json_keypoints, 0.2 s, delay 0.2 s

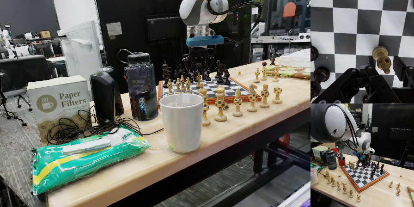R 599 -23 64, 0 0 -100, 51 86 0, 36. Camera -72 584 266, 83 -46 -33, -51 -85 -9
{"arm": {"points": [599.0, -22.9, 183.6, 584.7, -46.6, 63.6, 612.7, 1.4, 63.7]}}

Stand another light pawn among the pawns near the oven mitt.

{"arm": {"points": [599.0, -22.9, 183.6, 593.6, -31.2, 63.6, 603.7, -14.0, 63.6]}}
